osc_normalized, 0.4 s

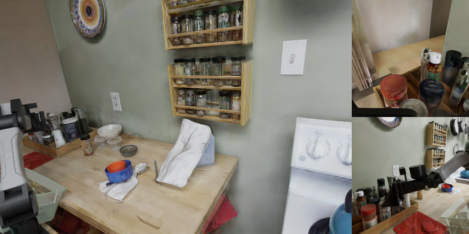R 319 604 120, 53 83 -19, 84 -54 -2, 68. Camera -116 -633 494, 78 54 -33, 54 -83 -8

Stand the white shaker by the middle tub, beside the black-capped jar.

[0.014, 0.021, -0.009, 0.001, 0.002, 0.012, -0.83]
